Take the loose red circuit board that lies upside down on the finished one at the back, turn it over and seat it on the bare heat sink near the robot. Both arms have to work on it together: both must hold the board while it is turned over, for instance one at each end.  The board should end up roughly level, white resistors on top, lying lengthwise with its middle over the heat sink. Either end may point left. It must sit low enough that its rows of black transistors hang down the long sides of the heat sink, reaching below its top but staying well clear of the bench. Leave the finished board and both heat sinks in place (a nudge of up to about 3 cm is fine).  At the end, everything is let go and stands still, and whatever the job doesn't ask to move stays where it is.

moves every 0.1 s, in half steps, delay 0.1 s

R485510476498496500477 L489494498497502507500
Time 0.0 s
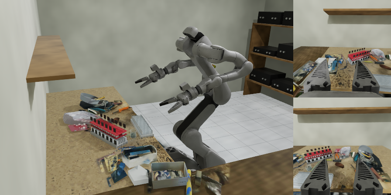C521 R479663757413536466464500593119e636617798 L526666636414537465463501593119e678612694

R472522450496492503477 L477488494496506511500
R466526439496490503490 L470484493494508513500
R464524440496488503488 L471482495494506513500
R464524438496488503486 L471482495495506515500
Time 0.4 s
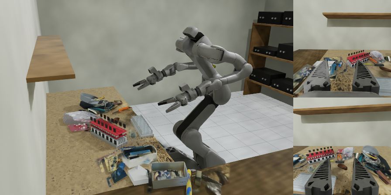C521 R474667749414534461460502591091e631625798 L522664635411530467466501594119e677615692

R466524437496490503493 L472482493495508515500
R464524438497490505486 L472482493494508513500
R464524438497490505485 L472482493494506513500
R466522437498490502493 L472482493495506515500
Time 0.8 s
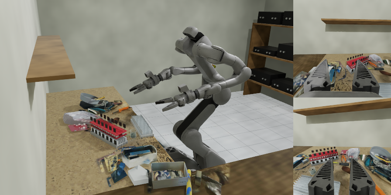C521 R468673737417532455453504588067e622637797 L517661634407521470470502595119e674621689

R466520437498490502487 L474482493495506515500
R467524435498490502486 L476480492495504515500
R470524437499490504493 L476480492496504513500
R470522437501490504486 L478480494497504515500
